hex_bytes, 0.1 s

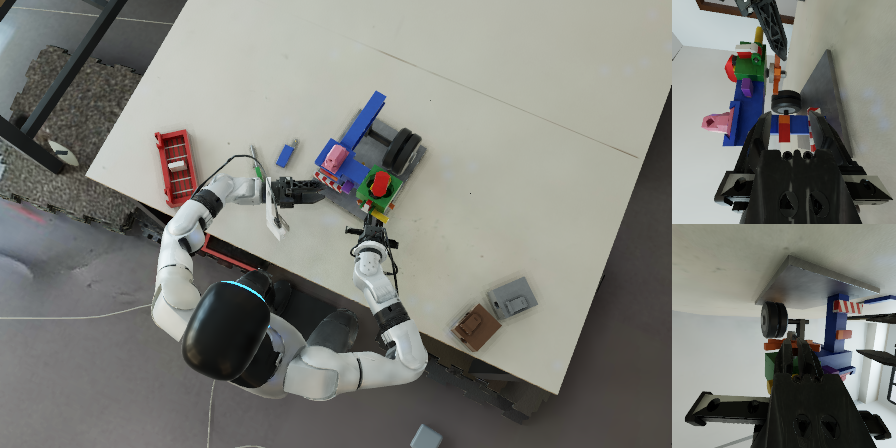R 86 1303 332, 12 48 87, -99 -1 14, 9. L -33 1310 383, 99 9 4, -9 99 -15, 48. Camera 1398, 0 97 23, 100 0 0

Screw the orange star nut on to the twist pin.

7FB7E68007658017B6FFF8008008008008008006BB
